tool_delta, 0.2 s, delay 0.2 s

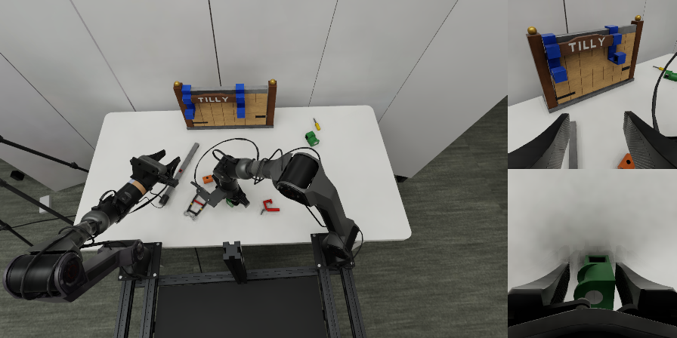R -85 908 367, -1 100 0, 74 0 -68, 51. L -266 721 428, 46 24 86, 88 0 -47, 49. Camera 936, 0 88 47, 100 0 0

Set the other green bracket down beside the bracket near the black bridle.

R555505475506505517500 L500500500500500500501
